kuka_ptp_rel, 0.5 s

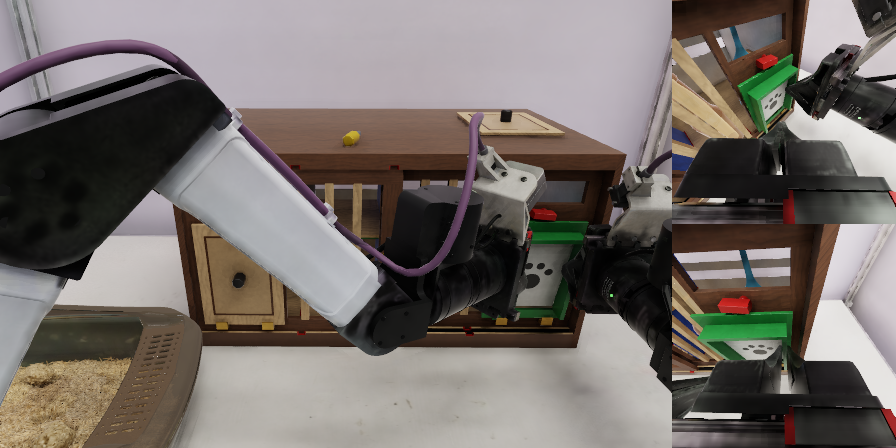R joints 3 89 15 73 2 1, 384 -293 136, 100 2 0, 2 -100 -1, 6. L joints -60 123 74 44 -11 -1, 334 -201 148, 66 -75 -9, -75 -66 -1, 0. Camera -145 6 425, 92 2 -40, 2 -100 0

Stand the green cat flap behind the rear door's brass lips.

R: PTP_REL {A1 -0.10, A2 -1.92, A3 1.31, A4 -3.17, A5 -0.14, A6 0.28}
R: GRIP(0.0)
L: PTP_REL {A1 0.15, A2 -0.02, A3 -0.04, A4 0.01, A5 0.19, A6 -0.25}
